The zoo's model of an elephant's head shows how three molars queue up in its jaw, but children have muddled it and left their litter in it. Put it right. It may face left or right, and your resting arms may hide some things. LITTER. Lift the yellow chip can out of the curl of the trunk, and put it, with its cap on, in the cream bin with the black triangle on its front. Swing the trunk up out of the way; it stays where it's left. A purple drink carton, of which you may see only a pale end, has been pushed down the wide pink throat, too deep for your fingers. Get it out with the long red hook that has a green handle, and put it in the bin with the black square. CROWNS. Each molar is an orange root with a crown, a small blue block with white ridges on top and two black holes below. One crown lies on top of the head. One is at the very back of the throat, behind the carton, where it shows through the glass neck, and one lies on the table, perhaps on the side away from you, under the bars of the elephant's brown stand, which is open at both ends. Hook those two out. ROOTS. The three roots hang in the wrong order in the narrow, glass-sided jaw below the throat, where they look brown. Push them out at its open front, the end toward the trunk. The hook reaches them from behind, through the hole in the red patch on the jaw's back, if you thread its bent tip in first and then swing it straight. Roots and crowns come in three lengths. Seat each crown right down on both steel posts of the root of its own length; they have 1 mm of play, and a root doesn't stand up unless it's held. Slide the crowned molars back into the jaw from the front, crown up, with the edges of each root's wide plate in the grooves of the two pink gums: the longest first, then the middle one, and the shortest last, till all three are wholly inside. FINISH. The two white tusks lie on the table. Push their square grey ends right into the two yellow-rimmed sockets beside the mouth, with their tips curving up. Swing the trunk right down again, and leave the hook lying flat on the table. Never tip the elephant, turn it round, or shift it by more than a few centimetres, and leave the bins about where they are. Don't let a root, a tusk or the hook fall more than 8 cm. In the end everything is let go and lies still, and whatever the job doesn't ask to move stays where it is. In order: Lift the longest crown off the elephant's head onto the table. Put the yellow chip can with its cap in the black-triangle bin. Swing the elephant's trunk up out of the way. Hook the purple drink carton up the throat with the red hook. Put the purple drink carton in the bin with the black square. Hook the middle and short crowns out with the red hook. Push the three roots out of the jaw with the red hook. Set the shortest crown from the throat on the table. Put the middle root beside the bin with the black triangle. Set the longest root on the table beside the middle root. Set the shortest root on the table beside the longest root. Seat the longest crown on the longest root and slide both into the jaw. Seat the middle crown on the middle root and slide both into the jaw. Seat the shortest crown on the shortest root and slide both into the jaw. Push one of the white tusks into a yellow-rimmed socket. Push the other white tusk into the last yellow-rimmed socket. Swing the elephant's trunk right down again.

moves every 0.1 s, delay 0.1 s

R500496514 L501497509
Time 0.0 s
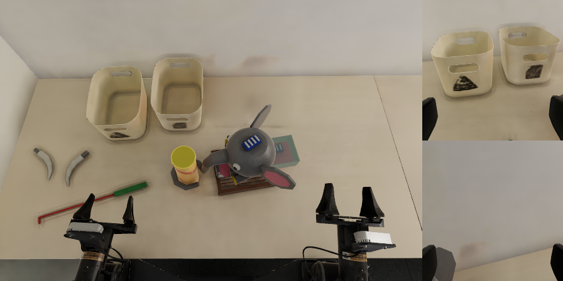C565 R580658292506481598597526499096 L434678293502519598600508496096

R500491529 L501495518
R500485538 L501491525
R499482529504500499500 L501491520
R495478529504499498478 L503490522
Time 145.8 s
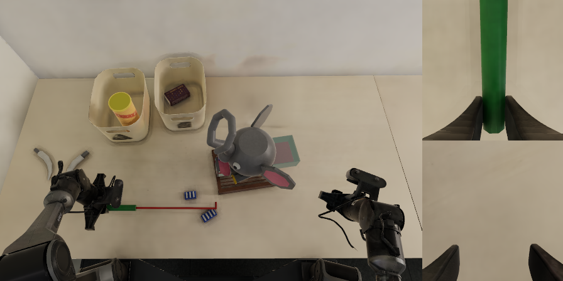C565 R589690289512594531592502460057 L418716289499600496497496400018

L544500494503496499490
L534500495503496499490
L534500495503496499490
L538499495503496499490
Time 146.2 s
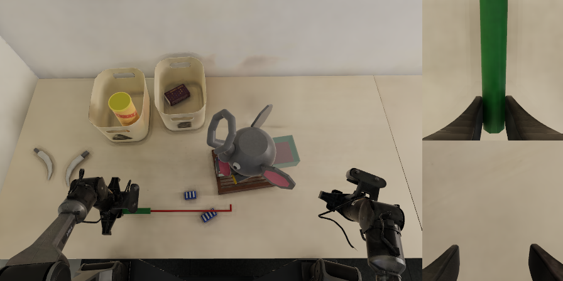C565 R589690289512594531591502460057 L430716287499600499497499400018

L543499494503495499490
L533500495503495499490
L534500495502494499490
L537500494501494499490
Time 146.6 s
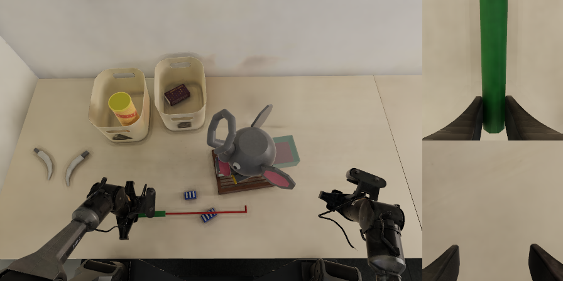C565 R589690289512594531591502460057 L442716285499600501500501400018

L542499493501493499490
L533499496501494499490
L534499498501493500490
L539500497500493500490
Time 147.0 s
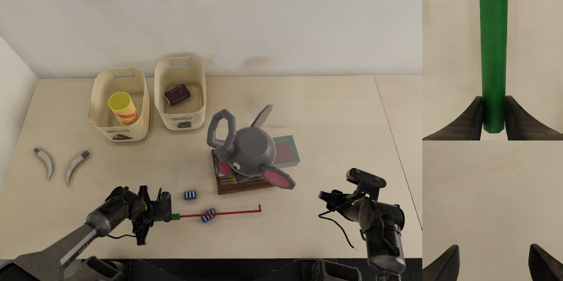C565 R589690289512594531591502460057 L453716281499600502504502400018

L545500496500492500490
L535500498500493499490
L536500498501493499490
L540500496501493499490
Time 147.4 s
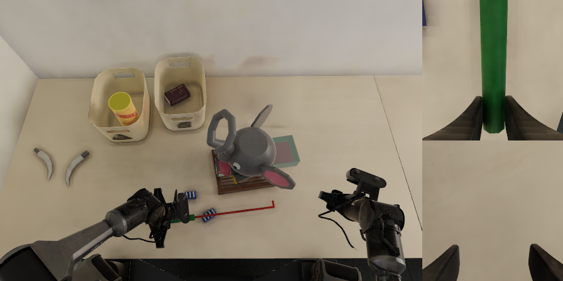C565 R589690289512594531591502460057 L464716280498600502510502401018

L546500495501492499490
L536500497500494499490
L536501498500492499490
L540502497500491500490
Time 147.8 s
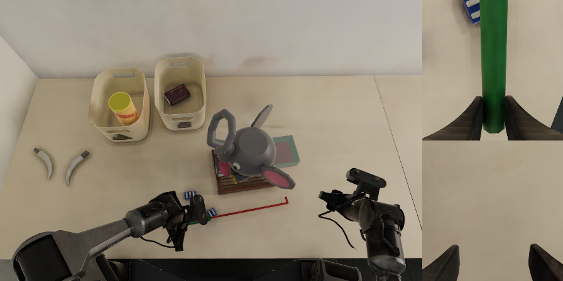C565 R589690289512594531591502460057 L476716278498600503516503401018

L546502495500488500490
L536501496500490500490
L535502496500490500490
L537502495499489501490
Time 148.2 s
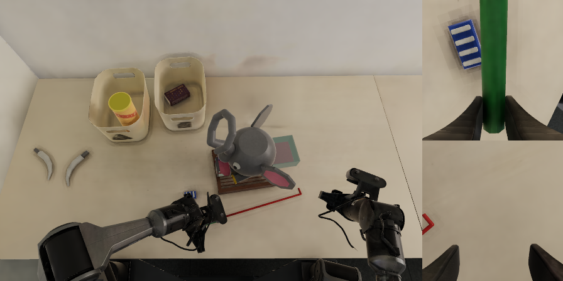C565 R589690289512594531591502460057 L489716277500600504526504403018

L544503495499487501490
L534502496500489500490
L534503495500489500490
L537503495500488501490
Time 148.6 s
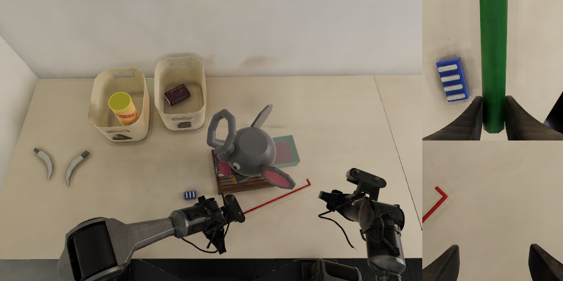C565 R589690289512594531591502460057 L501717276499600504537504407018

L543503495499487501490
L534502496499490500490
L528507496499491500490
L523512496500492501490
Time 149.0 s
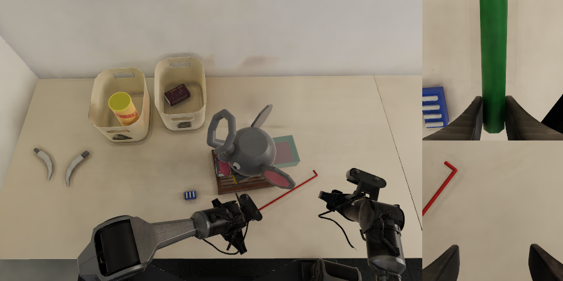C565 R589690289512594531591502460057 L513718275499600503547504412018

L522513496500493501490
L519512496500494500490
L513507497500496500490
L508508498
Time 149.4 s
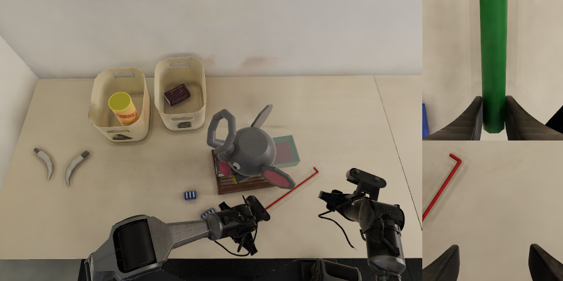C565 R589690289512594531591502460057 L518722274497600503553504415018

L506508499
L506510499
L506510499
L506510500
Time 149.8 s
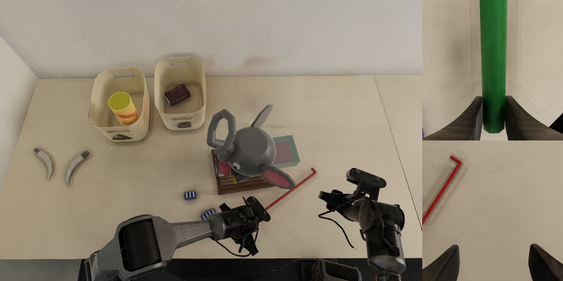C565 R589690289512594531591502460057 L519724274496600503554504416018

L506511500
L505509499
L504507499
L503504499
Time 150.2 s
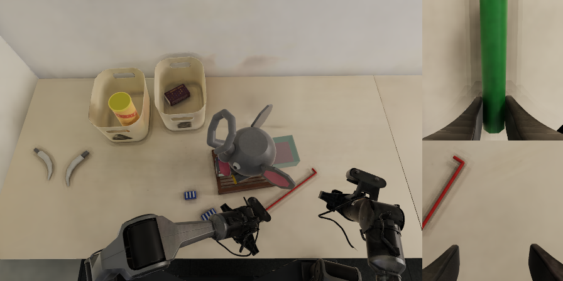C565 R589690289512594531591502460057 L519727274497600503554504416018

L503504498
L502504498
L502503498
L502503499
L501502499
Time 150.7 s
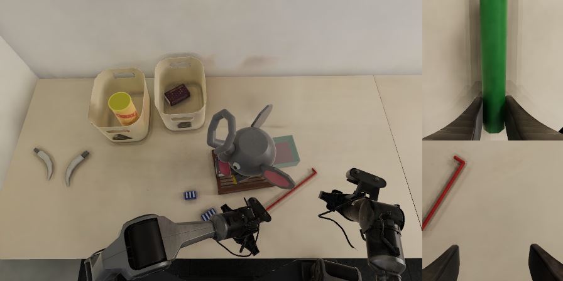C565 R589690289512594531591502460057 L520727274497600503554504416018

hold
hold
hold
hold
R488499494500503503500 L501499500500500500529
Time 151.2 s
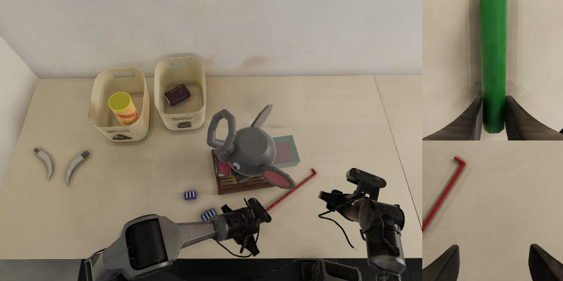C565 R589690289512594531591502460057 L520728274497600503555504416018

R475498488500506507500 L500499500500500500529
R468499484500508510500 L500485501500500500520
R467499482499508511500 L499470502
R474500485498507509500 L500465503
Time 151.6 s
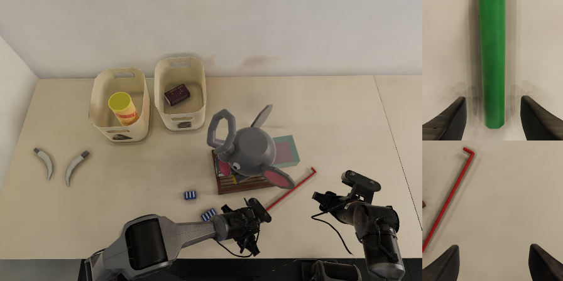C565 R582690287507595531589509455057 L520727274497600503555504416046

R472500485498507510500 L495469511505500495500
R467500485498507511500 L490476519510501490500
R462500485497506512500 L484484527514502486500
R460500486495507513500 L482488533516502484500
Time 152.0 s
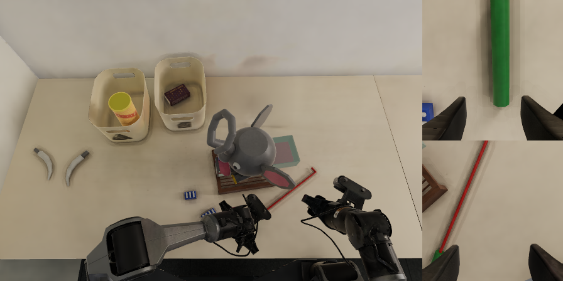C565 R572689283498595531584518449057 L518718277503600509554506416046

R460500487493506512500 L478491535517502483500
R459498489493506512500 L475492535516503482500
R460499491492506510500 L472494533515505482500
R460500492492506509500 L470495531514506482500
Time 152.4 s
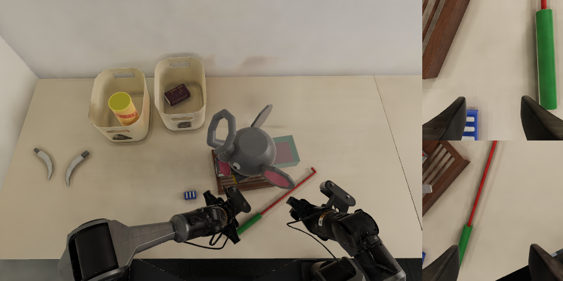C565 R557688279485596525577527442057 L509716289524593528552512415046

R472500495494504506500 L480495521510505486500
R470503496494504505500 L480495519510506486500
R466505496493504505500 L477496521510507484500
R460509495492505504500 L478494524510508480500
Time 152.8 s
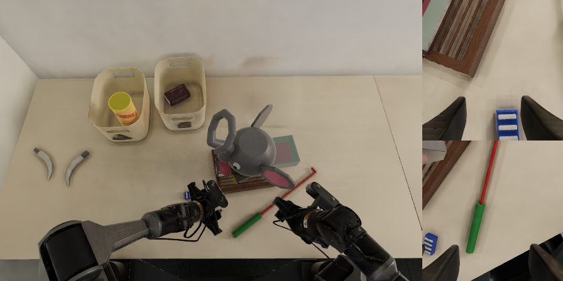C565 R549689277481597518574526438057 L501716295538586535549513414046

R459512495491506504500 L483491524509510479500
R460515495491507502500 L495483527508511478500
R461518495491507501500 L503480529506512478500
R466523496492508499500 L507479532504512480500
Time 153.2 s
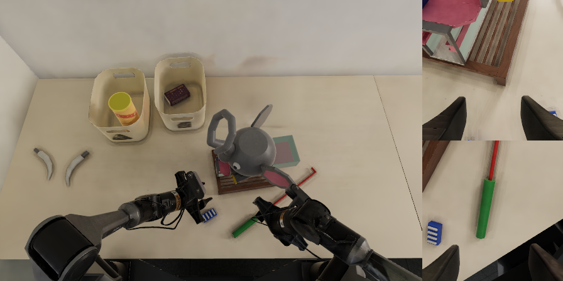C565 R536694275480598508569520431057 L496713304559571537543511410046

R470526496493509497500 L510477535503513481500
R480519498495506498500 L508482527502509486500
R484519499496506497500 L506484525502509488500
R487520499496505497500 L504486525501510490500
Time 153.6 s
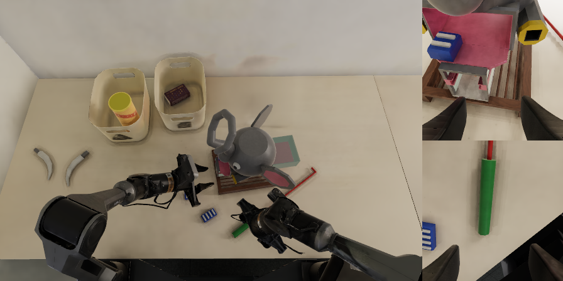C565 R528702274485599501564511424057 L498707314576557531533507406046

R488521499496506497500 L503485526501510490500
R491515500497504498500 L501489519501507493500
R492513500498503498500 L500492515500507495500
R494512500498503498500 L498494515500506496500
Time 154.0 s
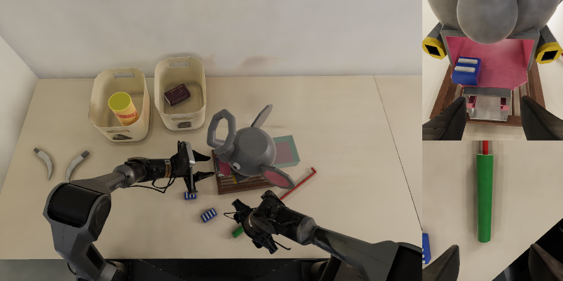C565 R525709274489599498560505420057 L500703321584550523524505403046

R494512500498503498500 L498494514500506497500
R495510500499503498500 L497495513500505497500
R495509500 L498496511500504497500
R496508500499502499500 L498496510500504497500
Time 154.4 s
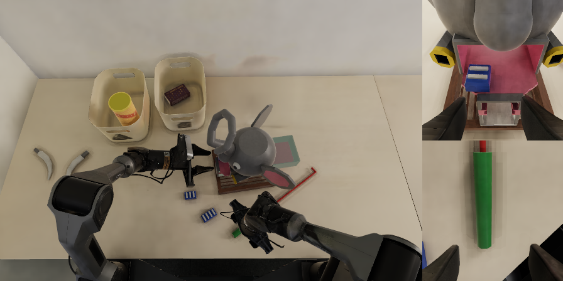C565 R524712274492600496558502418057 L499702325587547517517504401046

R497508500 L498496510500504498500
R497508499498502499500 L497495511500504498500
R497506500 L497496509
R498503500 L498497506
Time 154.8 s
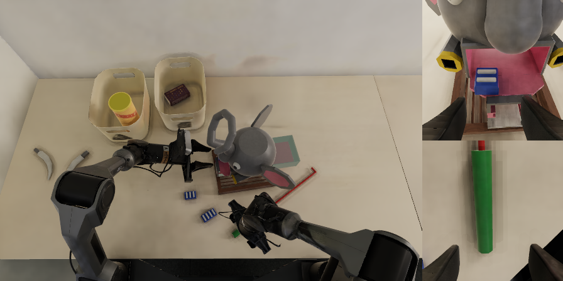C565 R523715274493600495557500418057 L499701327588546512511504401046

R498501500 L498498504
R498500500 L499498503
L499498503
L499499503
L499499503
L499499502
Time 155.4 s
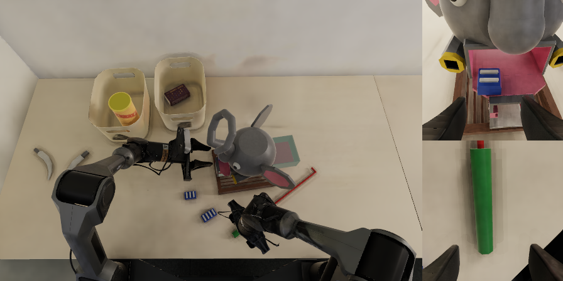C565 R523715274493600494556499417057 L499701328588545511511504401046

L499499502
hold
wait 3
R496509500500500499484 L507501501500500499491
R492516501500499499484 L512502502500500499491
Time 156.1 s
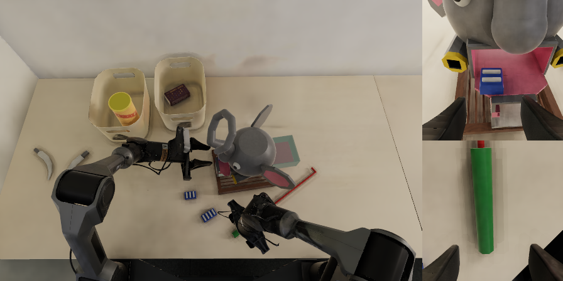C565 R523716274493600494556499417053 L499701328589545512511504401044

R493515501501499500492 L512502502
R494513501 L513503502
R495513501 L513504502
R497514500 L512504502
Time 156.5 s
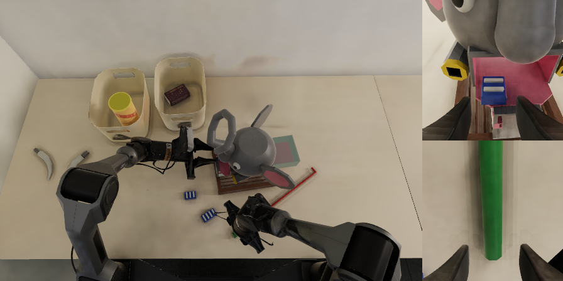C565 R520720275493600495556500417041 L502701329590543511511503401037

R499511499 L509504502
R501509498 L508504502
R502509497 L509504502
R503510496 L510504502
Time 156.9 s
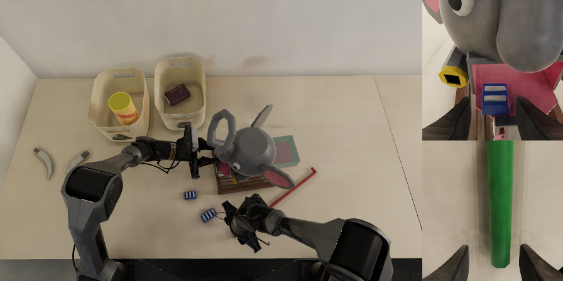C565 R518724275492600496556501417041 L505702330590543511511503401037

R504511496 L510504502
R505510496 L508504502
R505507496 L505503502
R505505496 L503503501
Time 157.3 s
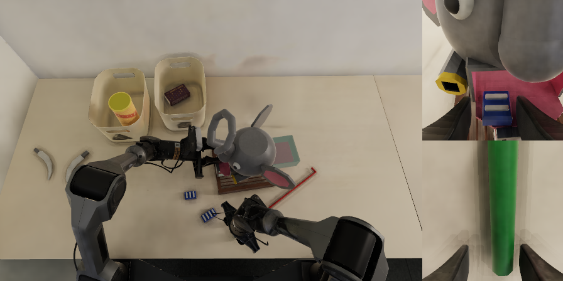C565 R518726275492600496555501417041 L508702330590543511511504401037

R505503496 L502502500
R505503496 L501502500
R505503496 L501502500
R505503496 L501502500
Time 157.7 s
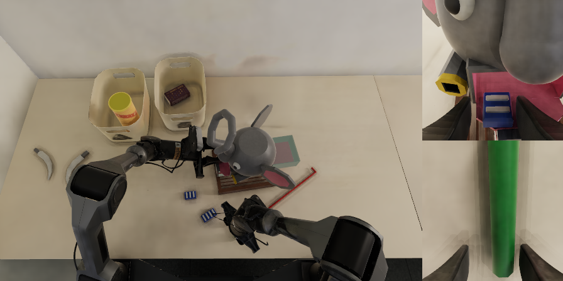C565 R518726275492600496555501417041 L508703330589543512511504401037

R504502497 L501502500
R503501498
hold
hold
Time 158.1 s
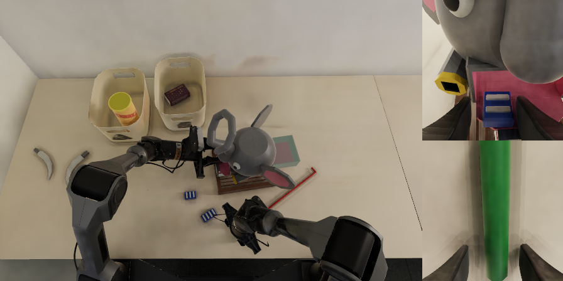C565 R519727274493600495556500417041 L508703330589544512511504401037

hold
hold
R500500500500500500467
R500500500500500500467
R500500500500500500483
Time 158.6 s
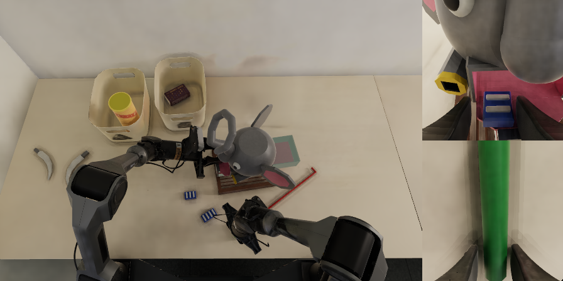C565 R519727274493600495556500417022 L508703330589544512512504401037

R500500500500500500491
R500500500500500500491
R500500500500500500491
R500485500
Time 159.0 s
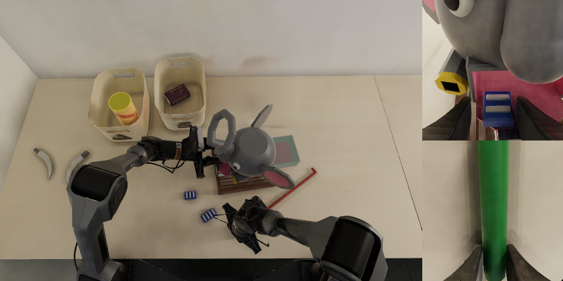C565 R519727274493600495556500417018 L508703330589544512512504401037

R501470500500501501490
R501457501
R500465502500501502490
R504465502500504505490
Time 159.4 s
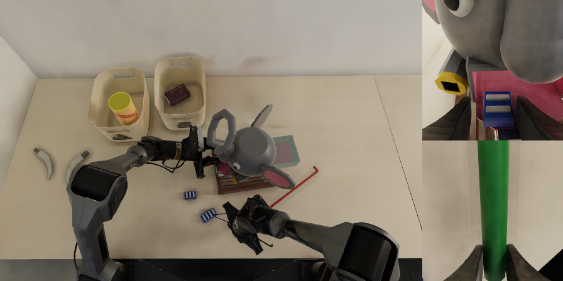C565 R519719274491600495556501417018 L508703330589544512512504401037

R508462502501506509490
R510455502501508512490
R509469500500506508490
R512470497500505509490
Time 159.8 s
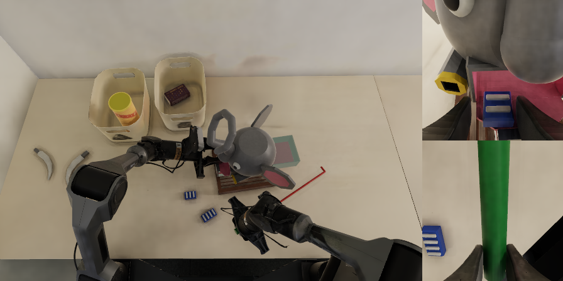C565 R520707274481598498551508414018 L508703330589544512512504401037

R515467496502505510490
R518461495502505513490
R520461494504504514490
R523462492506503514490
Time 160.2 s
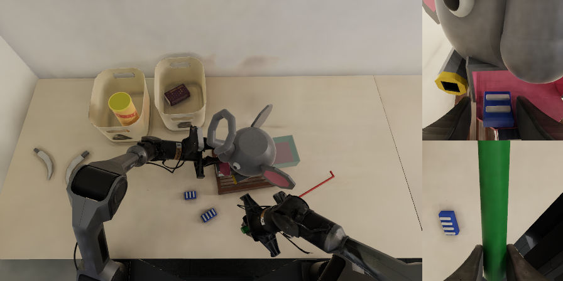C565 R525696274468595502544517412018 L508703330589544512512504401037

R522467491506503513490
R525469491510501512490
R528471490514500512490
R521480492511499508490
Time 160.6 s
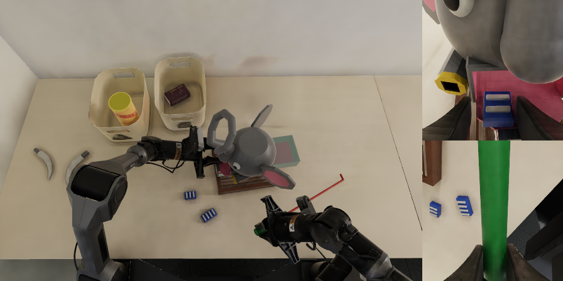C565 R533685271453588512537532413018 L508703330589544512512504401037

R522487496513497503490
R524490500517496500490
R528495506520494494490
R529499510520493490490
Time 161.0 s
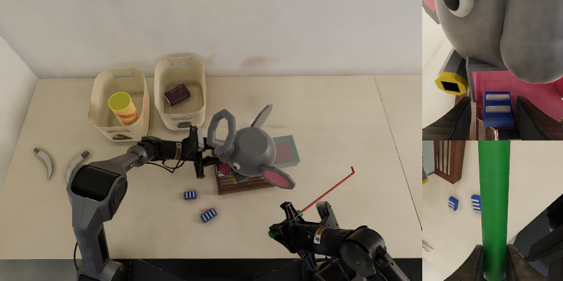C565 R540680270448582525538548421018 L508703330589544512512504401037

R531504515517492485490
R533506518516491482490
R534508519512490480490 L500500500500500500481
R534509520510489478490 L500500500500500500481
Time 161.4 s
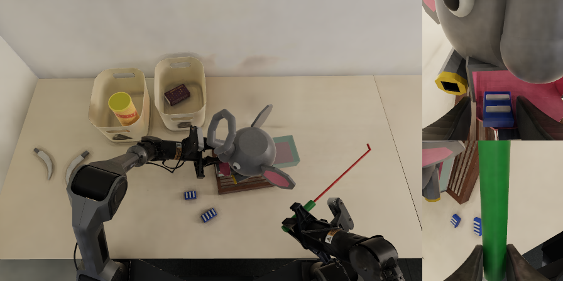C565 R549681274458583537551556434018 L508703330589544512512504401032

R535510519506488477490 L493498499500500500492
R537510519503488477490 L486497498500500500495
R538509520502487478490 L480496497500500500495
R538507519500485479490 L476495496500501500495
